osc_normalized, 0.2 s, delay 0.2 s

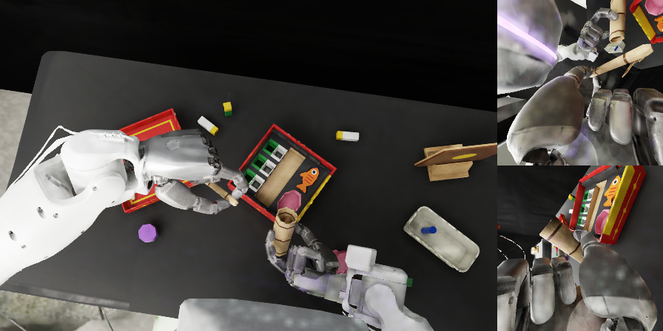R 309 -19 151, 81 55 -20, 49 -82 -29, 37, tips -51 -72 197, -49 -119 198, -26 -77 96, -8 -80 90, 10 -87 79. L 329 86 326, -34 -68 -65, 84 -53 11, 8, tips -42 87 188, -42 103 189, -25 79 99, -6 81 93, 14 87 84. Camera 257 46 1030, 19 3 -98, 18 -98 0

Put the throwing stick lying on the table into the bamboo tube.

[0.000, 0.000, 0.000, 0.000, 0.000, 0.000, 1.00, 0.000, 0.000, 0.000, 0.000, 0.000, 0.000, 0.000, 0.000, 0.000, 0.000, 0.000, 0.000, 0.000, 0.000, 0.000, 0.093, -0.195, -0.015, -0.357, 0.311, 0.128, 1.00, 0.000, 0.000, 0.000, 0.000, 0.000, 0.000, 0.000, 0.000, 0.000, 0.000, 0.000, 0.000, 0.000, 0.000, 0.000]
